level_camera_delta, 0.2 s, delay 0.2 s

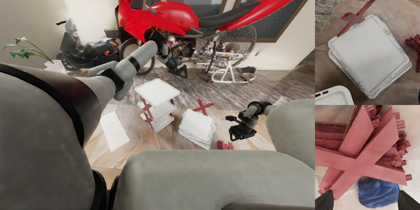R 481 550 252, 6 99 -16, 98 -4 17, 53. L 148 283 538, 70 71 4, 34 -28 -90, 89. Base. Camera 751, 0 71 70, 100 0 0

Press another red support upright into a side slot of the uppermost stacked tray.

R511517486494532503501 L500500500 B500500500
